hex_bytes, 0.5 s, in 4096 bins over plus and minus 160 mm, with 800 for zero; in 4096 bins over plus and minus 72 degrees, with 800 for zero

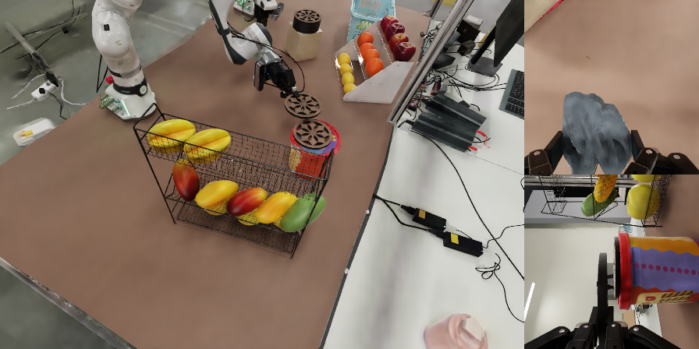R 170 681 850, 44 2 -90, -2 100 2, 10. L 36 777 1400, -3 100 -2, -31 -3 -95, 75. Camera 871, 5 81 58, 100 -6 0

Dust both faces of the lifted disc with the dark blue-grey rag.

7D885047980173E802FFD8438595E380780882D978
